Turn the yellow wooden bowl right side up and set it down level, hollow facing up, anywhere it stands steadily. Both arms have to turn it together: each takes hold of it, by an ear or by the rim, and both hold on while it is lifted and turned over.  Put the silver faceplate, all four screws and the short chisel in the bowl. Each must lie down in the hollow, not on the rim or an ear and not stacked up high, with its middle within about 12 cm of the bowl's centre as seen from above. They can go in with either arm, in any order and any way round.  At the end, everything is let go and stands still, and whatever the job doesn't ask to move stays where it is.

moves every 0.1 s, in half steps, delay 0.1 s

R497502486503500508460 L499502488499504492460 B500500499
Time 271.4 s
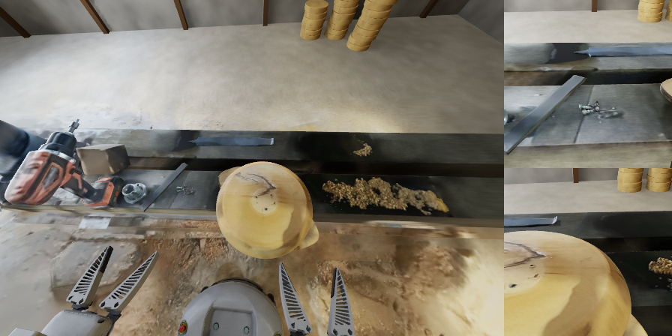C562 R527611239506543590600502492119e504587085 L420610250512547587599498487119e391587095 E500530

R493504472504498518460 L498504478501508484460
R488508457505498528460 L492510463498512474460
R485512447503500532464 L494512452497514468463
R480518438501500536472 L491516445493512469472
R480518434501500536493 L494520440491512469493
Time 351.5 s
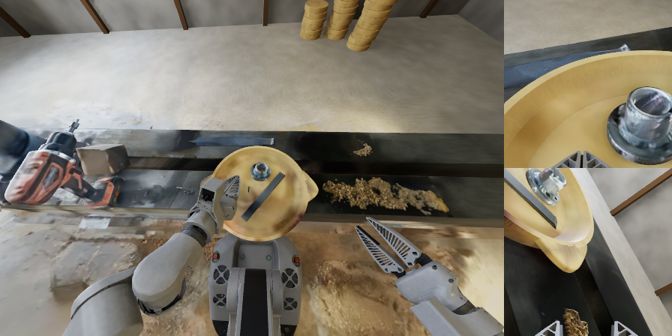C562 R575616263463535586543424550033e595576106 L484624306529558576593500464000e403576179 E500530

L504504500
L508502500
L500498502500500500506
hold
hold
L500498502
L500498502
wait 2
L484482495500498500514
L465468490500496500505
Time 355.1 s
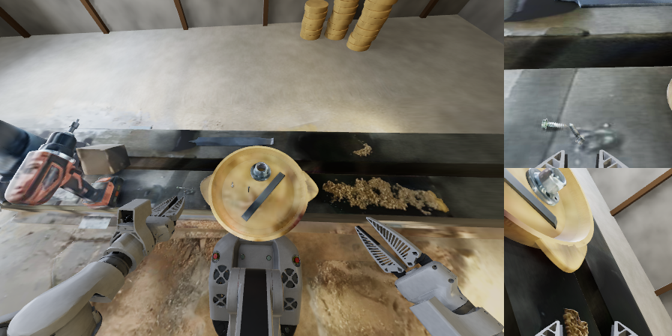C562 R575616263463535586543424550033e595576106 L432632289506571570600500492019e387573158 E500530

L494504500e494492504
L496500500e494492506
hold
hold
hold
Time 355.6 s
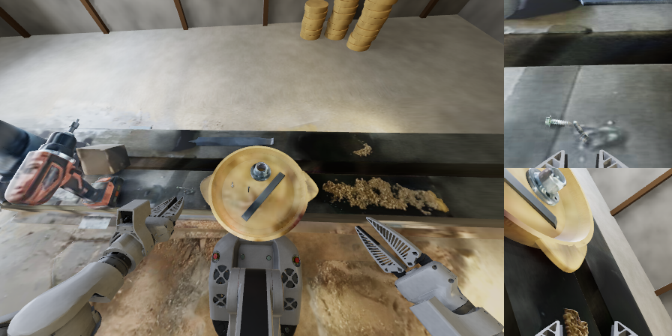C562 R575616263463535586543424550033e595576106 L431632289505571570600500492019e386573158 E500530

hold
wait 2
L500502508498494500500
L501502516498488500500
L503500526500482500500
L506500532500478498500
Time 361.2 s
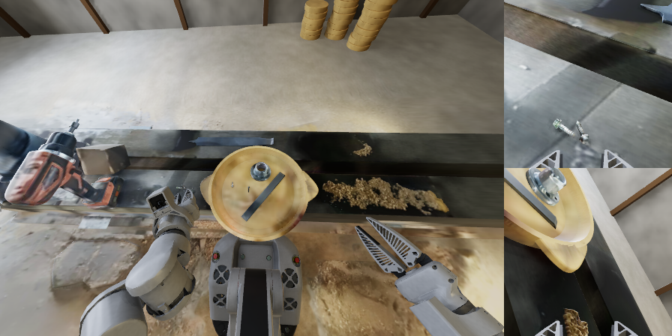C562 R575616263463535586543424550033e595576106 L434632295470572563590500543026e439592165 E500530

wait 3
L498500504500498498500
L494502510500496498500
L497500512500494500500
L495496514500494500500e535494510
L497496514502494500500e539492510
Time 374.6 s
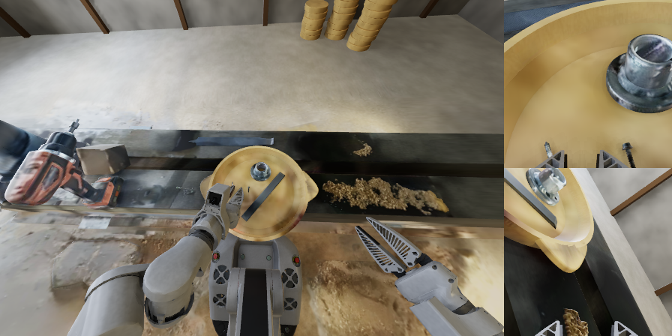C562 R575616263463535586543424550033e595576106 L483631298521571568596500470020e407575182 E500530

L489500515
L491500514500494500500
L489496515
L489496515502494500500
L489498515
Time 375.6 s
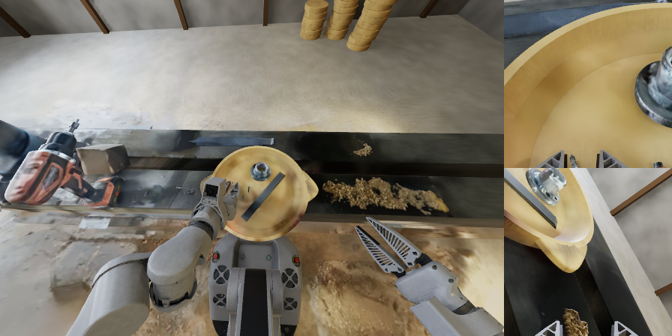C562 R575616263463535586543424550033e595576106 L479632303516571569597500477020e409575184 E500530

L498518500500498498500
L498516498
L498510500
L498506500
L498506500
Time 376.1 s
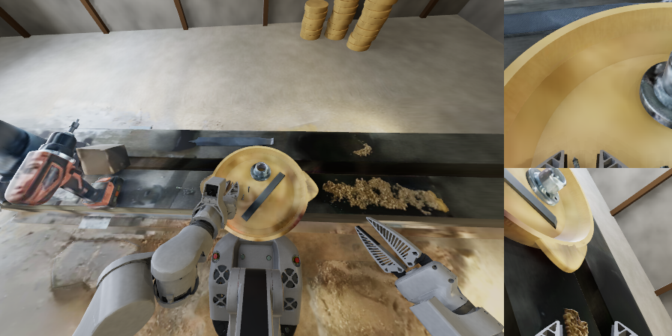C562 R575616263463535586543424550033e595576106 L479633304516570569598500478020e410576183 E500530

L498506500
L496506500
L496506500
L496508500
L496508500
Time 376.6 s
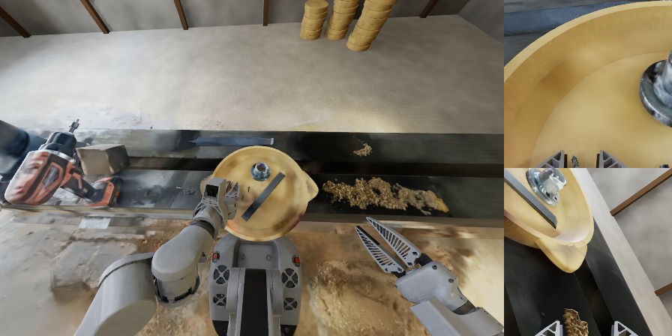C562 R575616263463535586543424550033e595576106 L479634304516570569598500478020e410576183 E500530

L496506500
L496506500
L496506500
L500500500
hold
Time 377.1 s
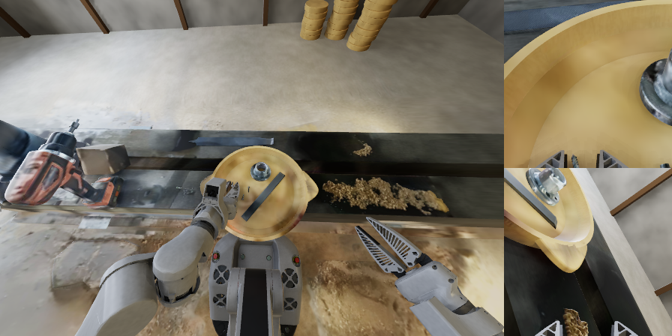C562 R575616263463535586543424550033e595576106 L479635304516570569598499478020e410576183 E500530

hold
hold
hold
L496502500500500500495
L496502500500500500495
L496502500500500500495
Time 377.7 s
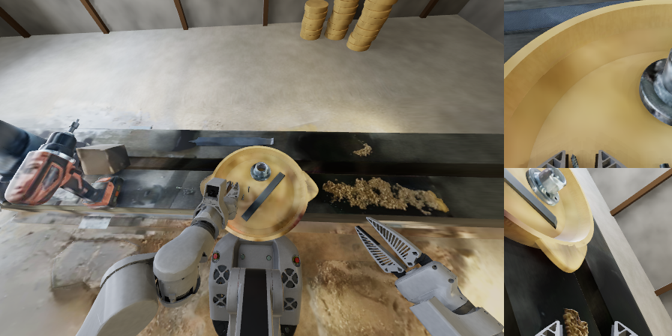C562 R575616263463535586543424550033e595576106 L479635304516570569598500478016e410576183 E500530

L498502500500500500495
L498502500500500500495
hold
hold
hold
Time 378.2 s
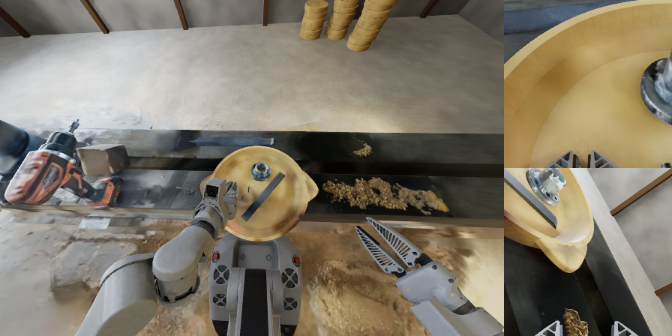C562 R575616263463535586543424550033e595576106 L479635304516570569598500478008e410576183 E500530

hold
L498498500
L500496500
L500490500
L500484500
L504472500
L506464500
L508472500
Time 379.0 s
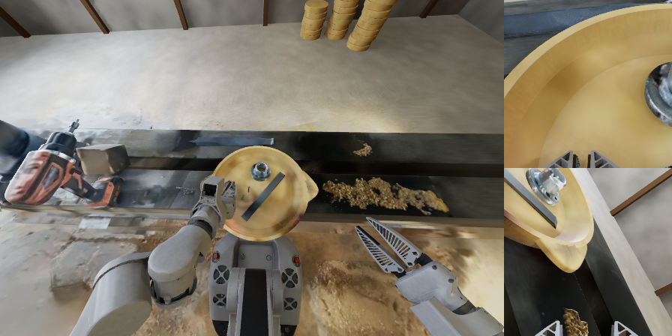C562 R575616263463535586543424550033e595576106 L478632304515571569598500478008e410576183 E500530

L508486500
L506494500
L504494502
L504494502
L504496500
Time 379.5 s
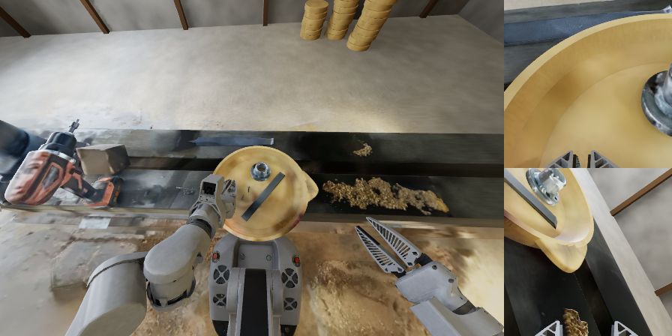C562 R575616263463535586543424550033e595576106 L478630304515570569598500478008e410576184 E500530

L504498498
L504498498
L504498500
L504498500
L504498498
L504498498
L504498498
L504498500
L504498500
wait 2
L512498505500504500500
L521498511500506500500
L529496519500510500500
L529494523502510500500
L523492523502508500500
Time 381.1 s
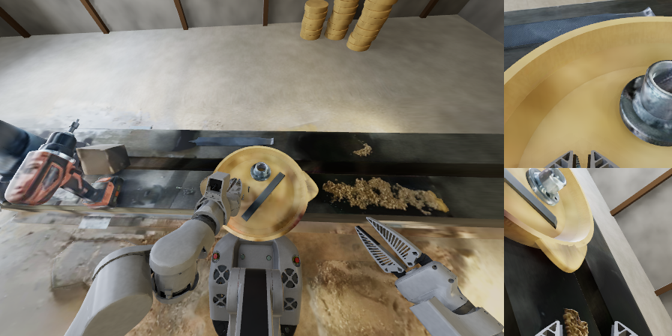C562 R575616263463535586543424550033e595576106 L484630306520571568596499473008e411574187 E500530

L515500519502506500500
L509506516
L505508512
L506508510500502502500
L506506510
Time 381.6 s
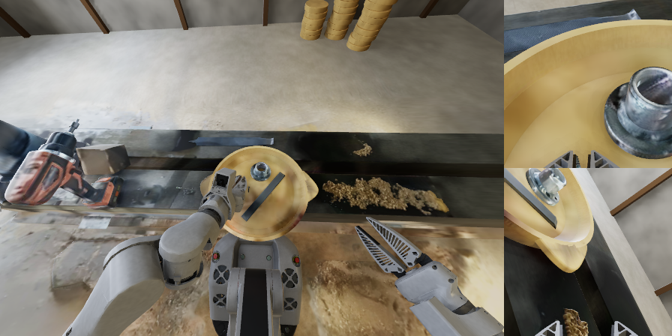C562 R575616263463535586543424550033e595576106 L488631308523571567595499468008e412571190 E500530

L500504508
L500508506
L500510504
L498506502502500500511
L498502502502500500511
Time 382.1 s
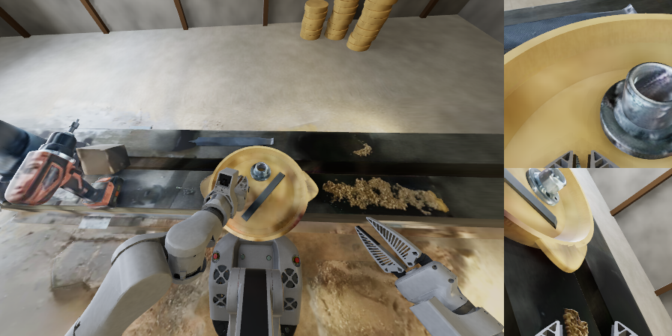C562 R575616263463535586543424550033e595576106 L489633309523571567595499468010e413571191 E500530

L496500502502500500507
L498500502
hold
hold
hold
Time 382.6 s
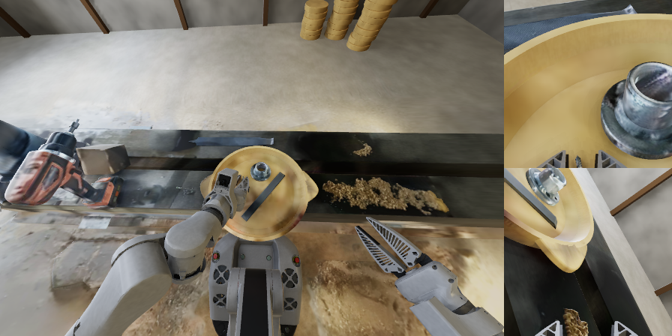C562 R575616263463535586543424550033e595576106 L489634309524570567595499467018e412571191 E500530

hold
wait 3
L494472498502500500500
L488444497506500498500
L461430488508496498500
L437434479508492498500
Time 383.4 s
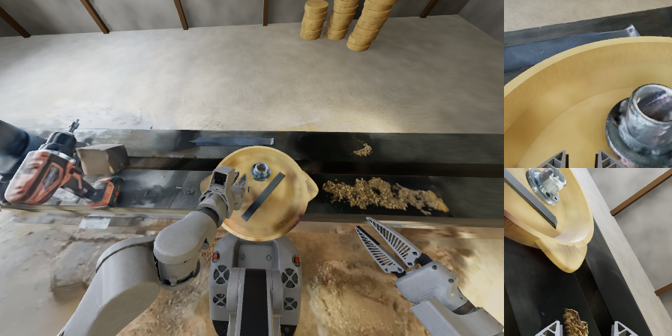C562 R575616263463535586543424550033e595576106 L486626310524567570595500468018e410571189 E500530

L427466474506488500507
L429496471502488500507
L433508471500490500500
L431506473500488500500
L429506475502488500500
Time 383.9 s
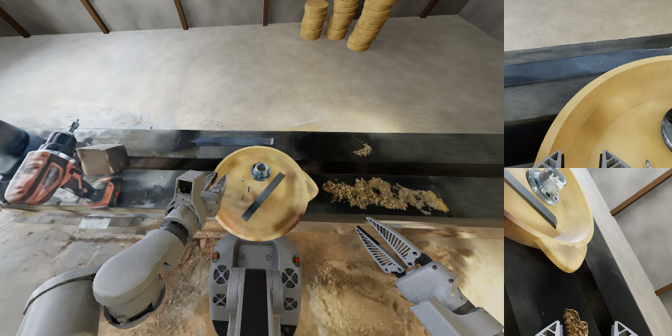C562 R575616263463535586543424550033e595576106 L468618305517564575598500478024e401574179 E500530

L431506475502488500500
L431510475500486500500
L431510475500484498500
L433510475500484498500
L441518477498474500500e530538464
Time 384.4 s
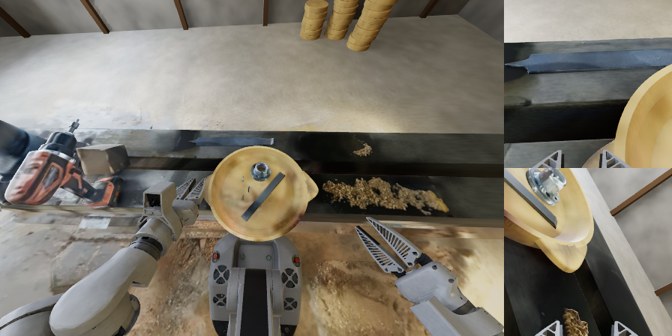C562 R575616263463535586543424550033e595576106 L450618300507562578600500491024e397577168 E500530

L449524478496464500500e567554477
L473530481492462496500
L483528487492462496500
L486524493492462496500e660556496
L500528490492462492500e668540498
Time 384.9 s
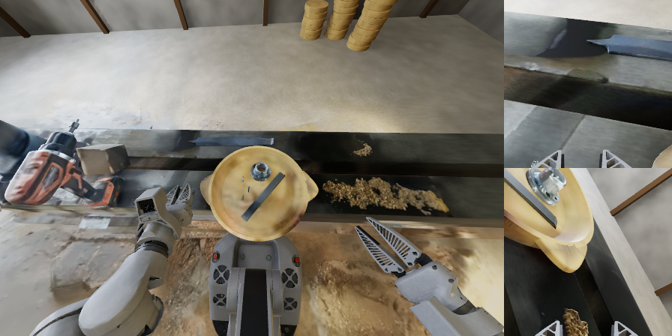C562 R575616263463535586543424550033e595576106 L436623297481564574597502523024e414587164 E500530

L509532488492464490500
L508526492494466492500
L504516498496478494500e585494510
L508512500498482494500
L500512498498482496500
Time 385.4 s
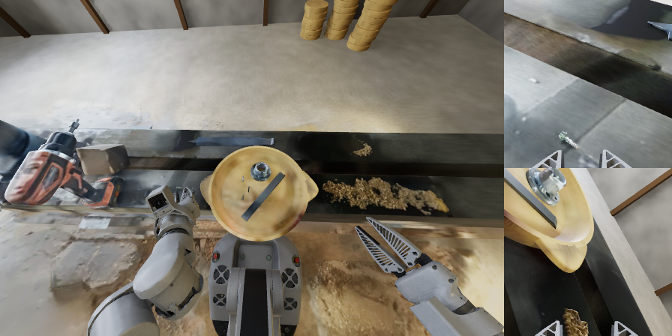C562 R575616263463535586543424550033e595576106 L434629295464569563587501549024e443591165 E500530

L496510498496482496500
L496510498496482496500e551484514
L502508500498484496500
L504508500500484496500
L498506500498486496500
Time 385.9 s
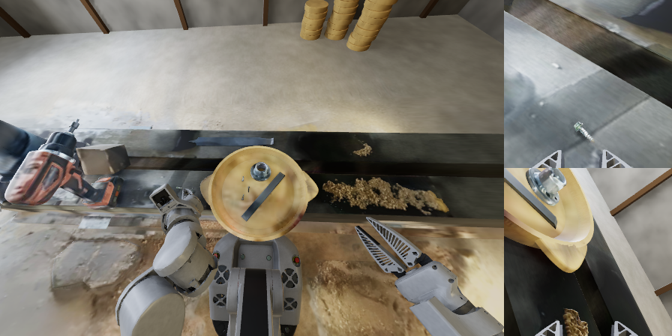C562 R575616263463535586543424550033e595576106 L431632294456571555579501562024e454589168 E500530

L504504500498494498500
L504498502
hold
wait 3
L496500504
L492502508
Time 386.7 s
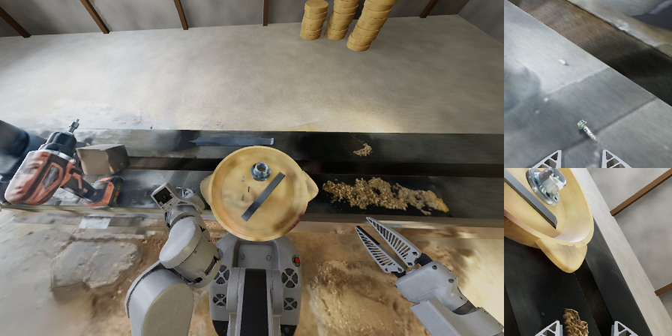C562 R575616263463535586543424550033e595576106 L431632295455572553576500565024e457587169 E500530

L492500510
L492500510
L492500510
L492502510
L493502512
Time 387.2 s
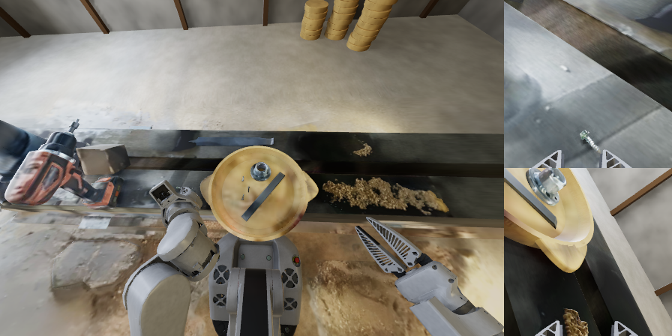C562 R575616263463535586543424550033e595576106 L429633296454572552576501565024e456586171 E500530

L493500512
L495500512e504496506
L495500512e504496506
L497502512
L494502510
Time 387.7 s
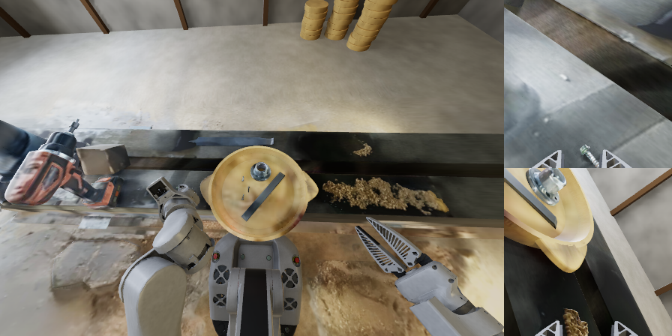C562 R575616263463535586543424550033e595576106 L427633299454572552576501565024e455586173 E500530

L492502510
L493500512
L493500512
L493500512502500498500
L493500512
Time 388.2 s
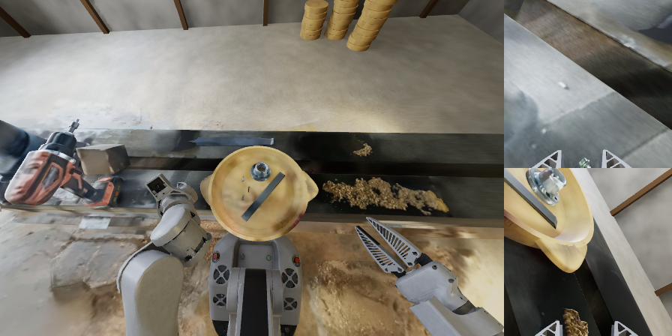C562 R575616263463535586543424550033e595576106 L424633301454572552576501565024e454585175 E500530

L494502510
L497504512
L495506512
L494504510
L498508508
